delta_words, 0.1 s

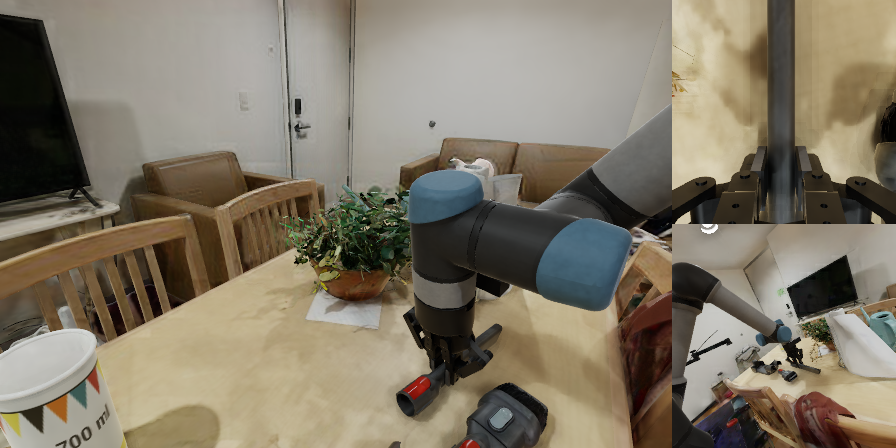R 163 378 374, 16 98 13, 61 0 -79, 16. Camera 411, 0 37 93, 100 0 0

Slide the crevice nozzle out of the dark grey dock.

R right 1 down 3 away 1 tipaway 0 close 15
